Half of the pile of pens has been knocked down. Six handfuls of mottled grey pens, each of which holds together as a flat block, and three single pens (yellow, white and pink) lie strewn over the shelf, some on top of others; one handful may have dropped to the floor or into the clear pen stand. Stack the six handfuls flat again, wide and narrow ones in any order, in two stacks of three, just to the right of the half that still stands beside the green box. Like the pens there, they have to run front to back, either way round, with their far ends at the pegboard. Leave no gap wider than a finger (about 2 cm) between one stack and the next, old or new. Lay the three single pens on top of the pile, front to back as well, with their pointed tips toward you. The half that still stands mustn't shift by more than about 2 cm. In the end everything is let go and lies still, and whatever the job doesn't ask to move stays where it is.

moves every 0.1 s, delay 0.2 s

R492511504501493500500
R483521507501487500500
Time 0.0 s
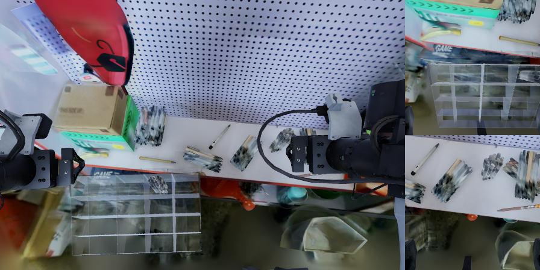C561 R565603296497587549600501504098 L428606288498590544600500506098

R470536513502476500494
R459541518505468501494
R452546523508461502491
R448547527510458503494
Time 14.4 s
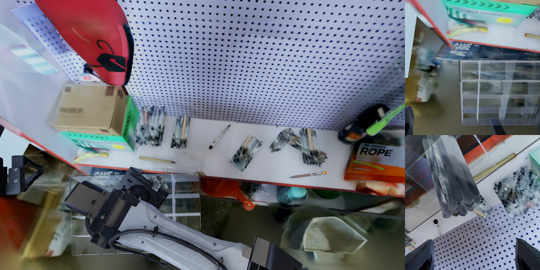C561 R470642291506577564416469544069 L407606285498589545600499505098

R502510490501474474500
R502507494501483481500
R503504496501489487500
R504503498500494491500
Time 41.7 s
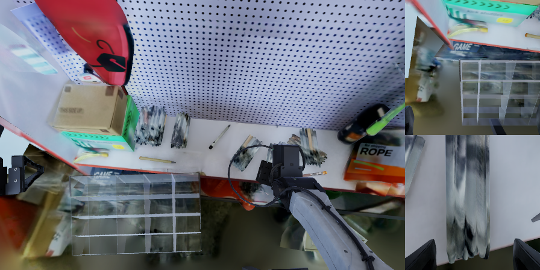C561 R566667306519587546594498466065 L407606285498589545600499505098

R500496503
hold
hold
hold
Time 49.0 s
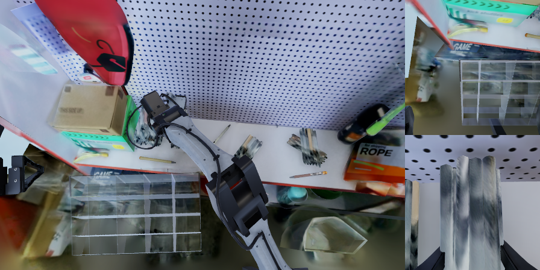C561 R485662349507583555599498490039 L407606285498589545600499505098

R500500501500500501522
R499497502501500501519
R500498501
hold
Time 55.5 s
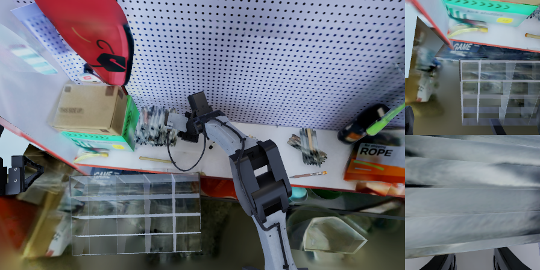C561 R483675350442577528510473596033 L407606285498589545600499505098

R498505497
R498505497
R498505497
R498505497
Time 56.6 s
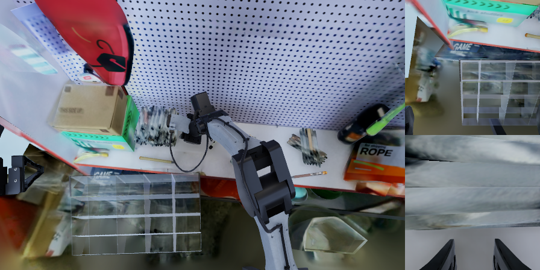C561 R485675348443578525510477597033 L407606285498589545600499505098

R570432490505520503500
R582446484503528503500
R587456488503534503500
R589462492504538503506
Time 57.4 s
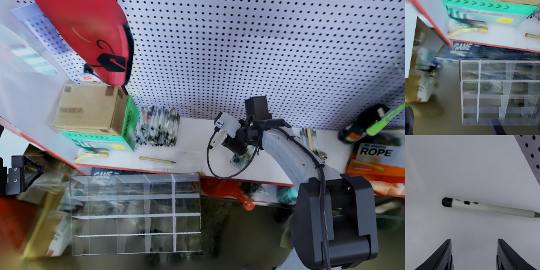C561 R530662333460585535554491584040 L407606285498589545600499505098

R590466489507540502508
R590468487507539502511
R589469485506538502508
R590470483506538502511
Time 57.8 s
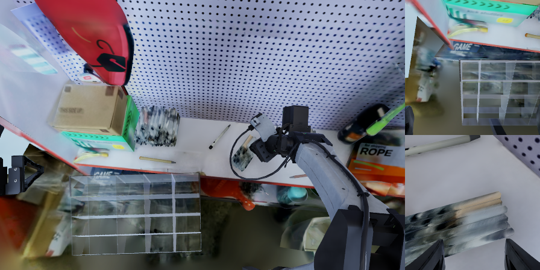C561 R556659327475586545582494556053 L407606285498589545600499505098

R589471481506538502507
R583474480506536502511
R576476481505533502508
R558482491506525500518
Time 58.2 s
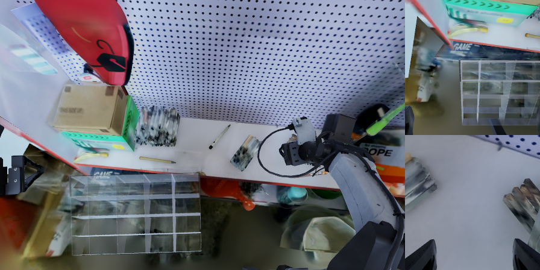C561 R582657322491586550598499520067 L407606285498589545600499505098

R545488501507518498514
R530487507507511497508
R523483509508507496500
R519476509509505494500
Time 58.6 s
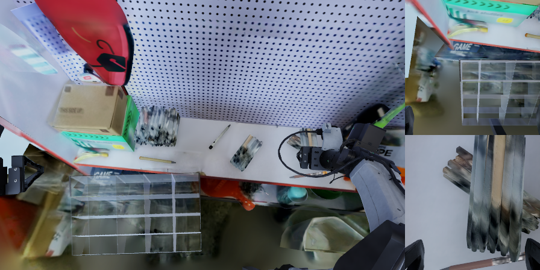C561 R597659317499587549600503496085 L407606285498589545600499505098

R519472509510504493500
R519472508510503493500
R519473507510503494500
R516474507509502494500
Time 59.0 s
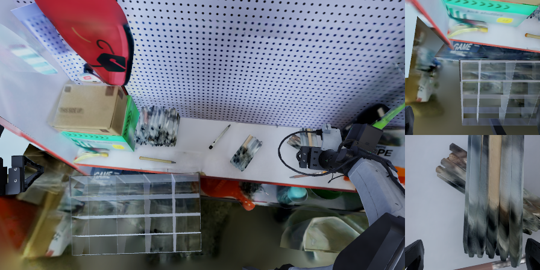C561 R598660317500588548600504493086 L407606285498589545600499505098

R511477506507501495500
R505483504505500496500
R502492501
hold
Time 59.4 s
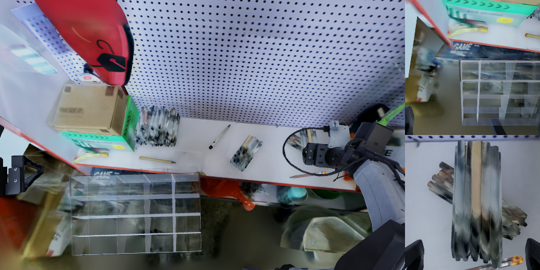C561 R602655319505584554600500491086 L407606285498589545600499505098

R499504498
R499504498
R499504498
R499504498
R499504498
R499504498
R499504498
R499504498
R499504498
R500513505
R501522511
R501532518499501501500
R502536523
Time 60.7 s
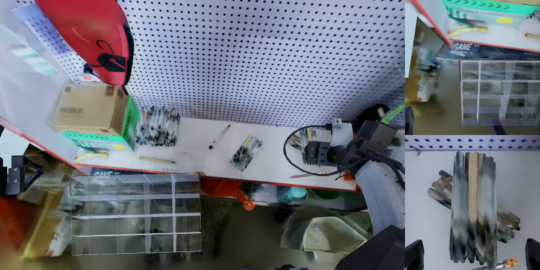C561 R602654320506583556600499491086 L407606285498589545600499505098

R501532525501502500495
R500528526502503500495
R500521523503503500500
R501515521503503500500
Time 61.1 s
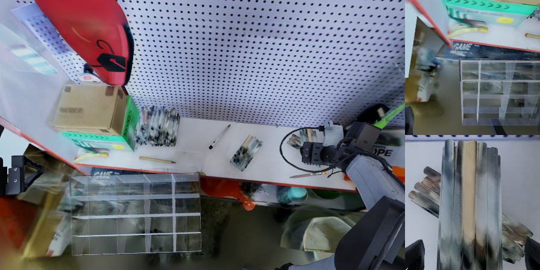C561 R604665324506585553600499490083 L407606285498589545600499505098

R501507516503502500500
R500502513503502500500
R499501511
R499501510
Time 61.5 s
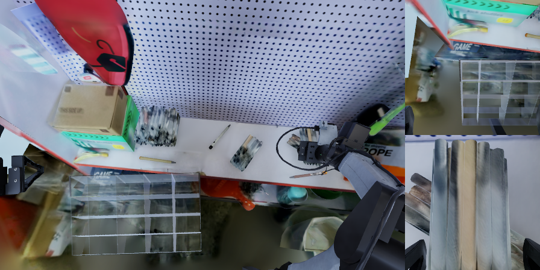C561 R604670328507584553599499488082 L407606285498589545600499505098

R498501509
R498501508
R498501507
R498501504
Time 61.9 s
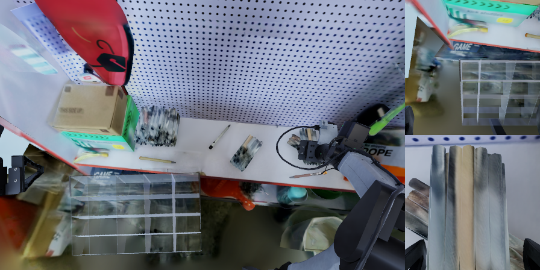C561 R604670329508584554599499488082 L407606285498589545600499505098

R499501502
hold
hold
hold
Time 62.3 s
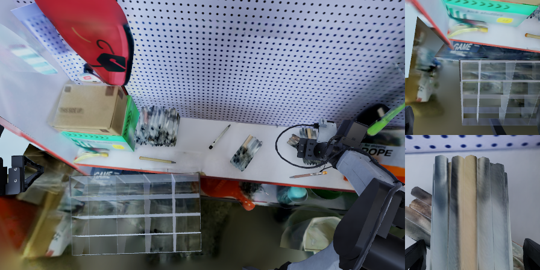C561 R604670331508583555599499487082 L407606285498589545600499505098

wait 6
R499501499500499500460
R499501499500499500460
R499502498499500500460
R500501498499500500460
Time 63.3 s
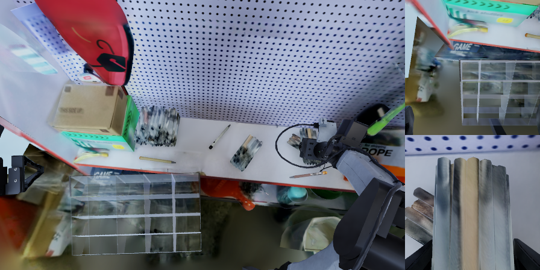C561 R604669331507583555599500487064 L407606285498589545600499505098

R500501498499500500460
R500501498499500500460
R500487498
R500472498
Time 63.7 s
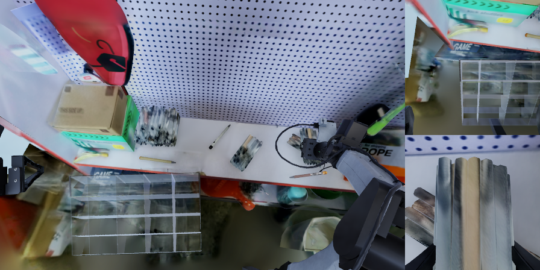C561 R604669331507583555599500487054 L407606285498589545600499505098

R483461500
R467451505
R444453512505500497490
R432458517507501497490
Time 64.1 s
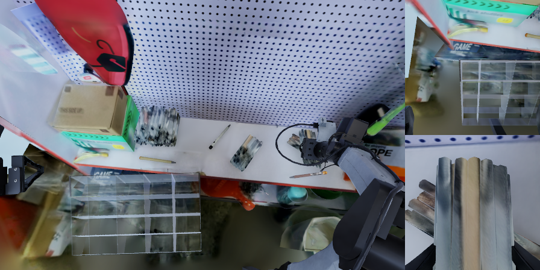C561 R601668329505586550599501488054 L407606285498589545600499505098

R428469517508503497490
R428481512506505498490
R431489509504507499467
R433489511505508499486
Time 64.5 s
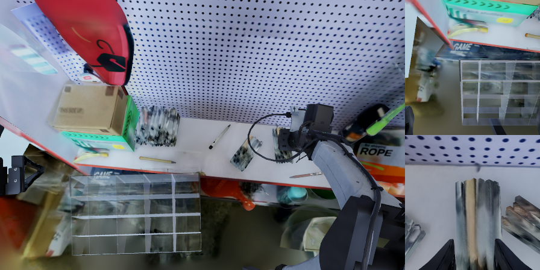C561 R575660334502585552600500495024 L407606285498589545600499505098

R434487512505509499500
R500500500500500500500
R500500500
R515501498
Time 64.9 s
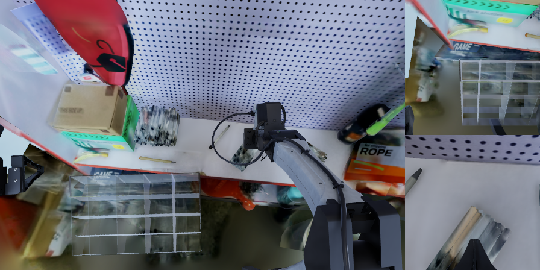C561 R549660336501585552600500498000 L407606285498589545600499505098

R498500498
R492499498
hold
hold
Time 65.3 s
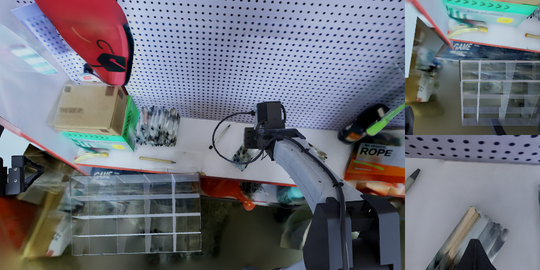C561 R552660336502586551600499497000 L407606285498589545600499505098

hold
R513497491502500500517
R524495484503500500517
R541488473505500500540
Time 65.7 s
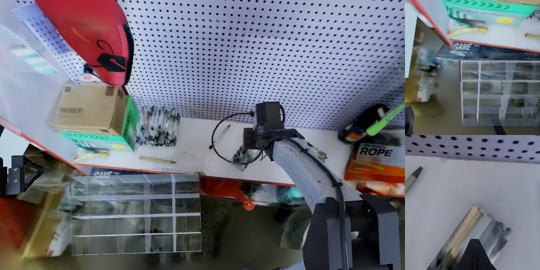C561 R551661335502586550600499497002 L407606285498589545600499505098

R554477470509499500529
R557474471511498499540
R553477473511495499527
R537490486508494499524
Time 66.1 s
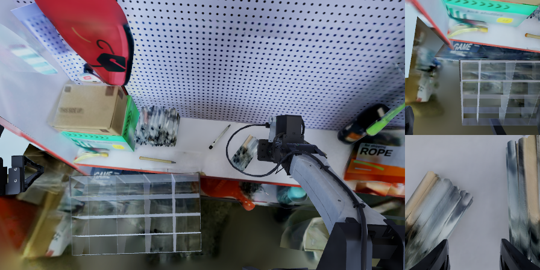C561 R565662323504587549600500493050 L407606285498589545600499505098

R524501497507493499511
R510502505506493499506
R502500507505494499500
R501497507504495499500
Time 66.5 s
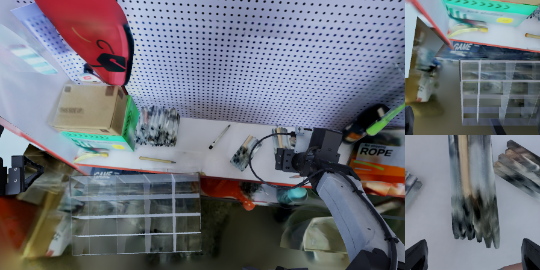C561 R579660317504585553600500492079 L407606285498589545600499505098

R502496506504497499500
R502497505503498499500
R502497505503499499500
R502498503
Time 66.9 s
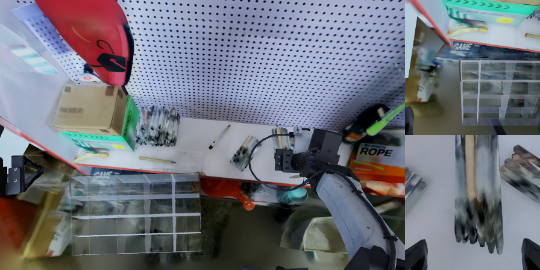C561 R578660318502583555600500497080 L407606285498589545600499505098

R501499502
hold
hold
hold
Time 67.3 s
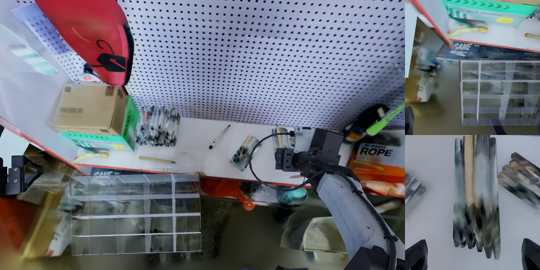C561 R579660319502582557600499497080 L407606285498589545600499505098

hold
R498501500499500495500
R496502502499500490500
R495502503499501484500
R494501505499501479500
R496500505499503475496
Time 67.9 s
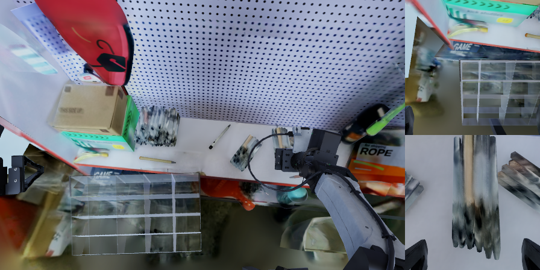C561 R578661319505582556600495498080 L407606285498589545600499505098

R500498506500504472500
R506505510500505474500
R512512514500506476500
R518516517500506483500
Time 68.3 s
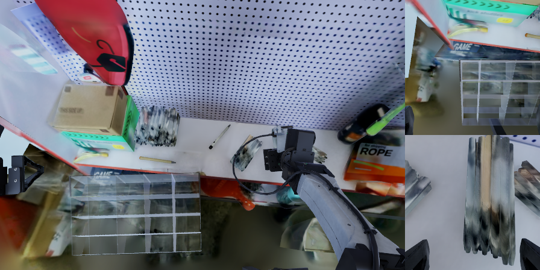C561 R573662320520581556597475501077 L407606285498589545600499505098

R520516519501505488500
R518510520503503493500
R515507522504502495500
R514500521506502496500
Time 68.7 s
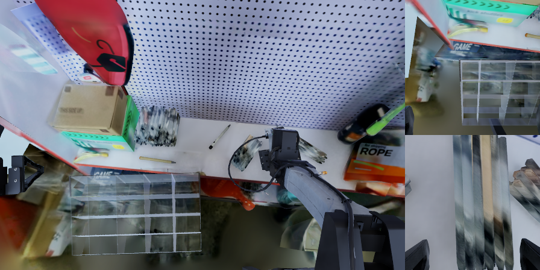C561 R575671323533579552592462501077 L407606285498589545600499505098

R512502517504502497500
R508502509501502497500
R506502505
R505502501498501498500
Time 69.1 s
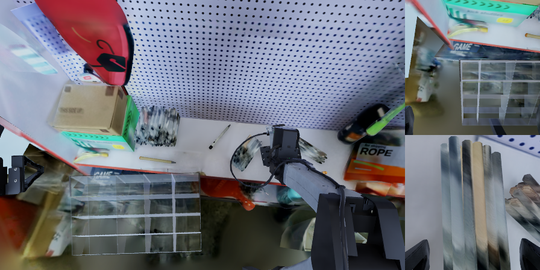C561 R578672329534576556592460498076 L407606285498589545600499505098

R505502500498501498500
R504502499498501498500
R504502499498502498500
R504502499498502498500
